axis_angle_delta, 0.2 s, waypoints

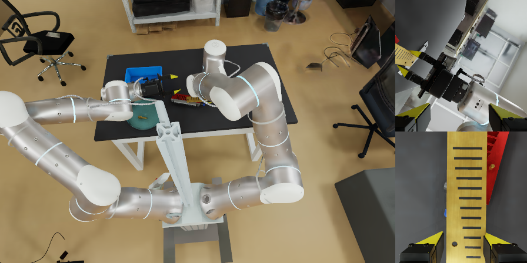R 584 -149 55, 1 5 -100, 100 -1 1, 42. L 574 31 208, 13 -99 1, 48 7 88, 63. Camera -173 -29 1036, 48 -3 -88, -9 -100 -2

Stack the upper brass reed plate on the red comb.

right position: 0.1 -0.1 0.2; rotation: 0.80 -0.05 -0.60 0.6; gripper: 0.0
left rotation: -0.23 -0.83 -0.50 0.1; gripper: 6.2
